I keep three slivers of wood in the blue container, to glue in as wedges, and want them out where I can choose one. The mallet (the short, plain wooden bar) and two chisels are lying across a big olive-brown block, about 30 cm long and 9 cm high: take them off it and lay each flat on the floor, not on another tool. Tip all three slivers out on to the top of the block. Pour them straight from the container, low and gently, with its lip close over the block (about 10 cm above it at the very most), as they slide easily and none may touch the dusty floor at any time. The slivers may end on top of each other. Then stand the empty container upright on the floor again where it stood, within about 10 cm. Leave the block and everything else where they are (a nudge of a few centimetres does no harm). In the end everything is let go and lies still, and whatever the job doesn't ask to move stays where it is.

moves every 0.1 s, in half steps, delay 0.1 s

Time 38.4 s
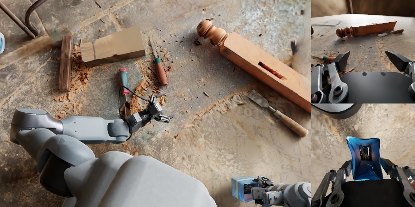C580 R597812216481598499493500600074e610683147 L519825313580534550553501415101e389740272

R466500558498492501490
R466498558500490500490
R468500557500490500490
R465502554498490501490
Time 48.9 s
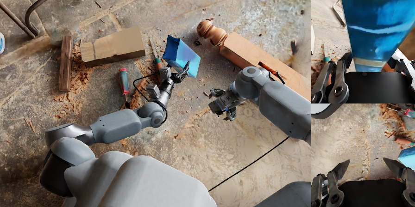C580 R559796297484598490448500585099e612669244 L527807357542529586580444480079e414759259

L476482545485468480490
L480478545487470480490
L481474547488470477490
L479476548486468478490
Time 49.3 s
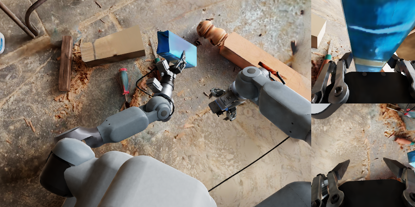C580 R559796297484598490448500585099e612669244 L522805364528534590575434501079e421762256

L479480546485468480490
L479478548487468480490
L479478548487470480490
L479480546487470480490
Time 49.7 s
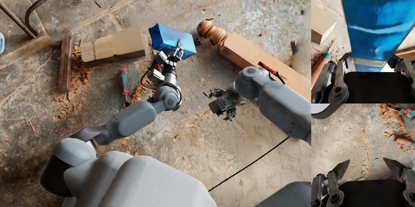C580 R559796297484598490448500585099e612669244 L517802374511542590559424527079e432764257

L476480545488470477490
L475484543487470475490
L465496535490476472490
L459506526495482467490
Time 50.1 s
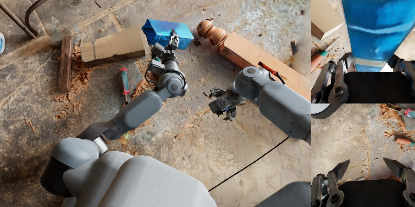C580 R559796297484598490448500585099e612669244 L512799383501549587539420545079e440764258

L448522510500490465490
L449528498503494466490
L457524492504496479490
L470520496504498483490
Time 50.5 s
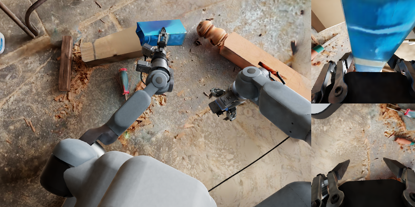C580 R559796297484598490448500585099e612669244 L504803385507549587516413547079e437765252

L481520495504500479490e471498478
L478522494503500481490e468498481
L481520495503500488490
L489512496503500492490
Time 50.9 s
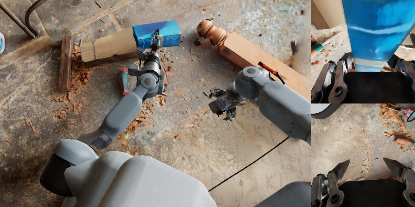C580 R559796297484598490448500585099e612669244 L500806384513545588503411545079e433765248

L492510497501500493490
L494510496502500490490e478496501
L492512497502500488490e473496503
L491516495502502490490
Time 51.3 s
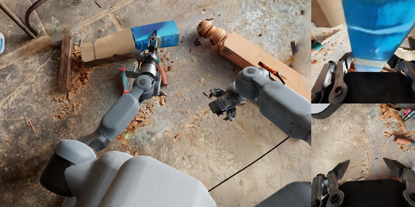C580 R559796297484598490448500585099e612669244 L498808384516543589496410544079e431765246

L496514495502502490490
L492510497
L497504497e491498504
L504498498e492498506
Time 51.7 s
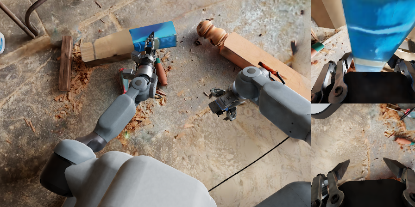C580 R559796297484598490448500585099e612669244 L497811384518541589493410543079e429765245

L504498498
L506496499
L504496500
L504496500
L504496500
L504498498
hold
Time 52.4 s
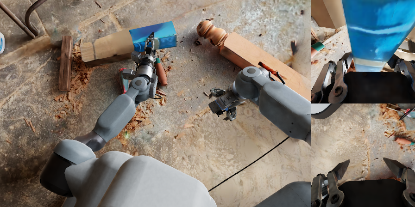C580 R559796297484598490448500585099e612669244 L497811384518541589492410543079e428764246

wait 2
L499502498502500495490
L495506498502500488490
L486510497500500485490
L481508497502498484490e473494499
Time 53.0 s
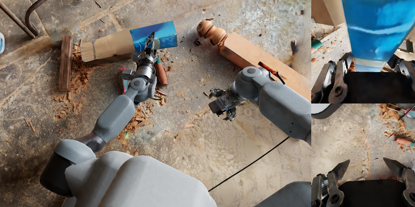C580 R559796297484598490448500585099e612669244 L497810384522539590488410542079e427764245

L481506497504498483490e468492503
L485508496503500486490
L491510493501502487490
L486506497502500488490
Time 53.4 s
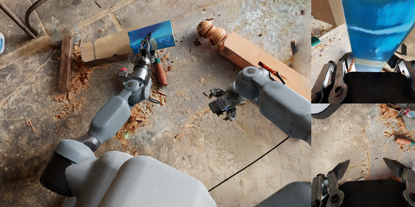C580 R559796297484598490448500585099e612669244 L495811383526534590477411540079e423764244

L487506499501498493490e479494507
L488506498501498493490e476494510
L497502497
L499500498500502496490
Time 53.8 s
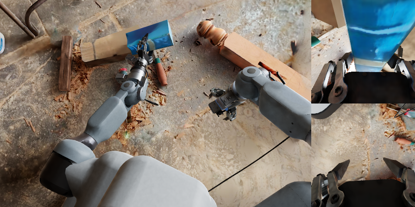C580 R559796297484598490448500585099e612669244 L492811383527531591471412539079e420763244

L497500497
L493498499500500496490
L493496499e482494508
L494496501500500496490e481494511
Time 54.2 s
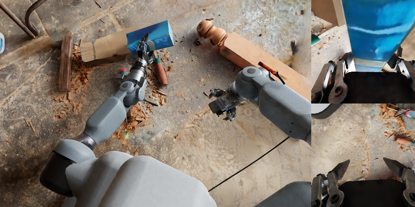C580 R559796297484598490448500585099e612669244 L492811383528531591469413539079e419762244

L497498499
L499496498500500496490
L497496499502500495490
L495498498
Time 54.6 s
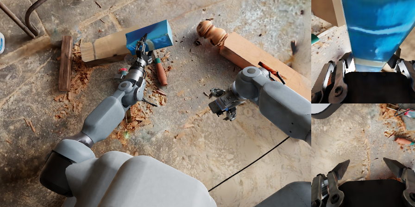C580 R559796297484598490448500585099e612669244 L492810383529529591467414538079e417762245

L493500499500500496490e485494506
L493500499e483494507
L497498497501502497490
L498498496500502496490
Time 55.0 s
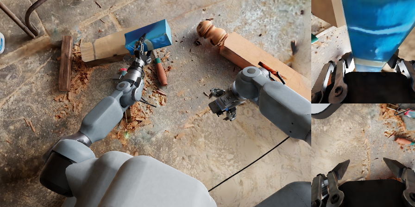C580 R559796297484598490448500585099e612669244 L491810383530528591465414538079e415761246

L497500497
L493498499500500496490
L494496501
L491498500500500496490
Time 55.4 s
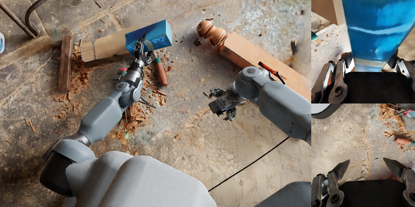C580 R559796297484598490448500585099e612669244 L491810382532527591463415538079e414761245

L494496501
L491498500500500496490
L494496501502500495490
L491498500
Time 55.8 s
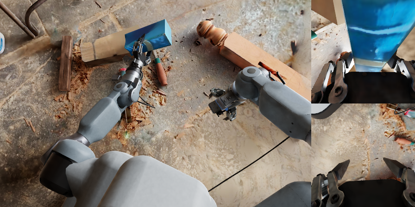C580 R559796297484598490448500585099e612669244 L490809382533525591460416538079e414761245

L491500500500500496490
L491500500
L489500500500500496490
L491500500
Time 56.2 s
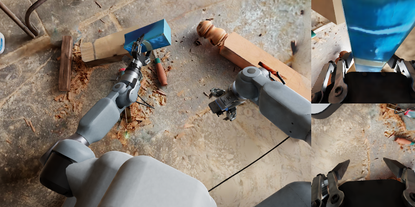C580 R559796297484598490448500585099e612669244 L489808382534524591458417538079e413760244

L491500500501500497490
L491498500500500496490
L491500500
L491500500500500496490
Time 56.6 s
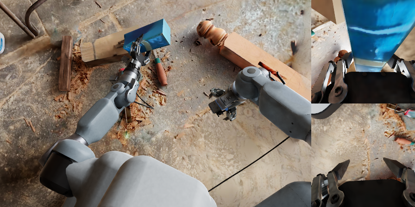C580 R559796297484598490448500585099e612669244 L489808381535523591456418537079e412760244

L493498499
L489500500501500497490
L489498500
L489494500499500498490
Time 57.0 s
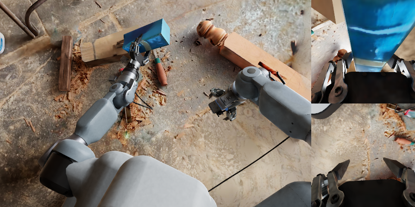C580 R559796297484598490448500585099e612669244 L488807381536521591454419537079e412760243

L488488498
L488482498501500497490e499500483
L488478498e500500480
L488476498
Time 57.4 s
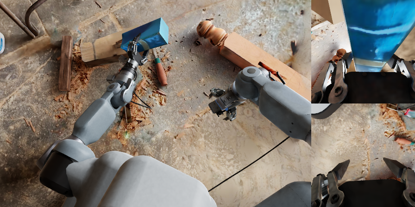C580 R559796297484598490448500585099e612669244 L486805381537521591454419537079e411760242

L488474498499500498490
L488474498
L489480500
L491484500e503500486
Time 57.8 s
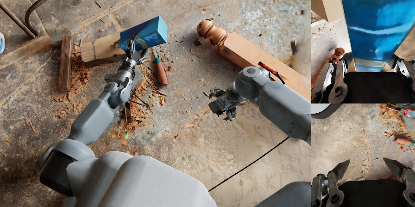C580 R559796297484598490448500585099e612669244 L484800381537520591453420537079e409759240

L493492499e506502489
L496498500
hold
hold
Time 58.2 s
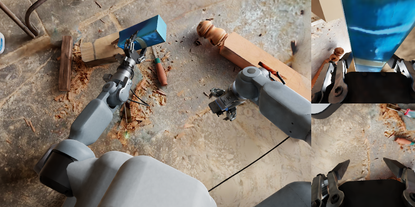C580 R559796297484598490448500585099e612669244 L484799381537520591453420537079e409759238

hold
hold
hold
hold
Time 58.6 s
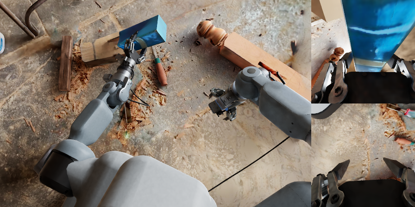C580 R559796297484598490448500585099e612669244 L484799381537520591453420537079e409759238

hold
hold
L519500503500500504490
L540500507498498512490
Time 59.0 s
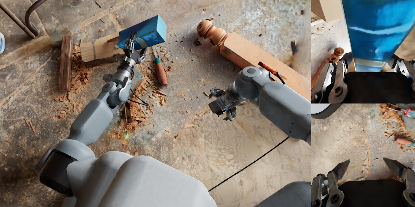C580 R559796297484598490448500585099e612669244 L484799381536521591453420537079e410759239

L559500510496498517490
L566498511497498519490
L559504510498500525490
L551512506497500528490
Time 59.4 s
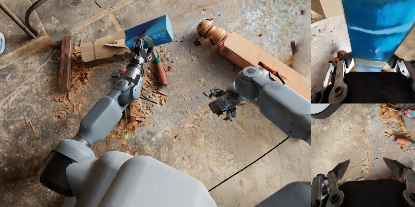C580 R559796297484598490448500585099e612669244 L493800383531528591464415538079e415761243

L530510504497500519490
L528508503497500514490e507500532
L522512506498500516490e508500534
L526508504498502516490
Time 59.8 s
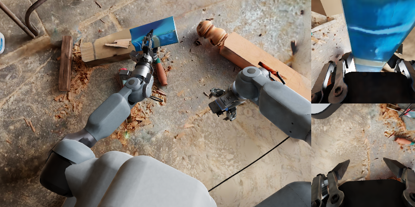C580 R559796297484598490448500585099e612669244 L498803384526534590476412540079e419762249

L519508505497500514490
L512502503499500507490
L512502503499500507490
L513506501500500509490
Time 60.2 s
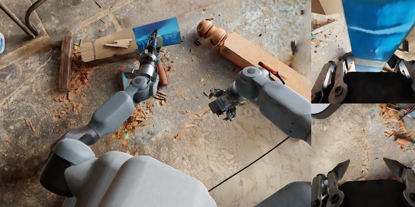C580 R559796297484598490448500585099e612669244 L501805384523538590484411542079e421762253

L519506503500500509490e524506505
L516506502498500510490e525506502
L508502503
L500496504
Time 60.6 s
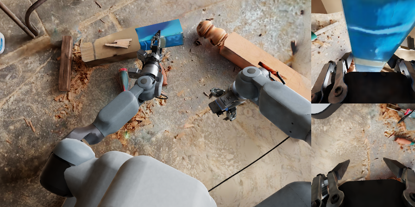C580 R559796297484598490448500585099e612669244 L504807384521540589489410543079e424763254

hold
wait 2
L519492505498500512490
L538486507498500520490
L564470512498502525490
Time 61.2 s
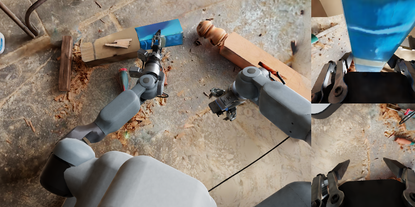C580 R559796297484598490448500585099e612669244 L505806385517542589495410544079e426763257

L569472509496502530490e569500549
L576468509496504532490e584500542
L574474505496502530490
L564478503499506533490
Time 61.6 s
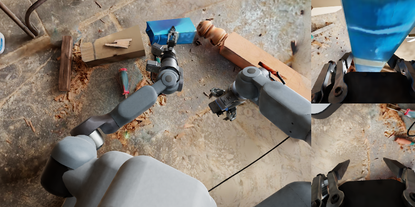C580 R559796297484598490448500585099e612669244 L517802386508548587515413546079e438762266

L565482494502512534490e559492525
L550494480507518532490e532500499
L540504467510522528490
L522514460511526526490
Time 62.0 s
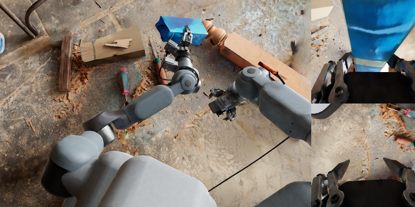C580 R559796297484598490448500585099e612669244 L528798385504547588536417542079e447761271

L517518453512528523490
L510516452516530521490e454510465
L513516449515530520490e455510461
L506522449512528519490
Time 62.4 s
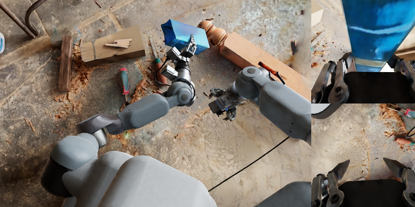C580 R559796297484598490448500585099e612669244 L532801376516538591559422523079e439762267

L506516454515530520490
L512514451516530521490
L513516449515530520490e455498482
L515516448515530520490e457496481
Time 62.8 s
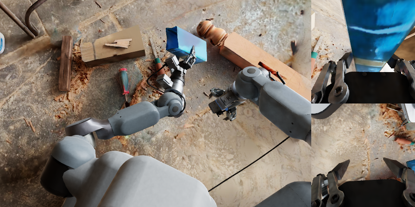C580 R559796297484598490448500585099e612669244 L533804367529532590572430501079e429762265

L506520449513528520490
L508518453513530520490
L512516451515530520490
L511516450515530520490e462488497
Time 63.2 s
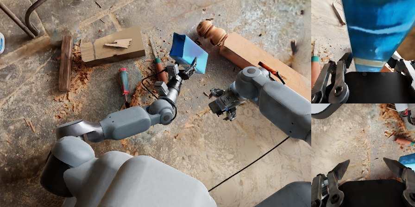C580 R559796297484598490448500585099e612669244 L535807358543528586579442479079e421760264

L512518447513530520490e462488499
L509516450513530520490
L510514452515530520490
L509516450515530520490
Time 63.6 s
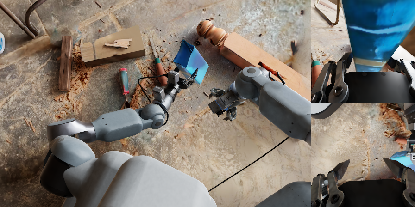C580 R559796297484598490448500585099e612669244 L537809350555526579580456459079e414758264

L511516450515530520490
L512512453515530520490
L512512453515530520490
L511512454515530520490
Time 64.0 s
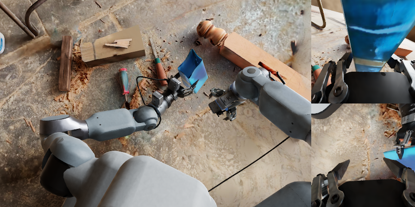C580 R559796297484598490448500585099e612669244 L539813339568527568573475437079e408754268

L510514452515530520490e481486512
L511516454515528520490e485488511
L509522455514528518490
L507542462511522515490
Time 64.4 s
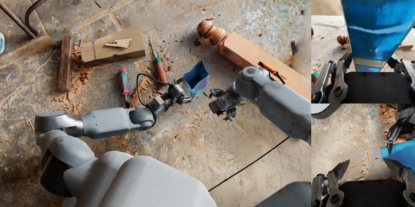C580 R559796297484598490448500585099e612669244 L541816331576530557562490423079e404751271

L504554479507514510490
L501544487503508507490
L499534494
L502530499
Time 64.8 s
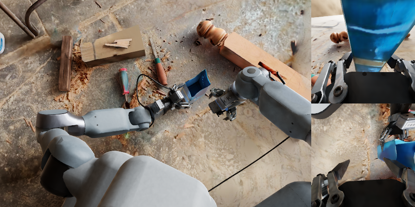C580 R559796297484598490448500585099e612669244 L541824326580534550553500415079e406751273

L503532497
L501528497
L501522497
L502518499
